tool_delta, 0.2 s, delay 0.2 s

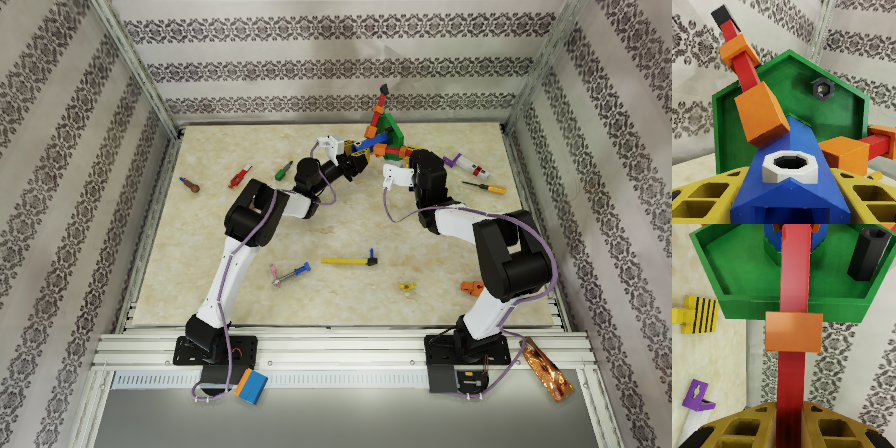R 207 789 645, 3 27 96, -6 -96 27, 12. L 54 817 696, 81 -19 55, 49 -26 -83, 38. Camera 966, -2 87 49, 100 2 0

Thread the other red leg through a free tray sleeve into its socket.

R515498503501501500495 L499506501498499500462
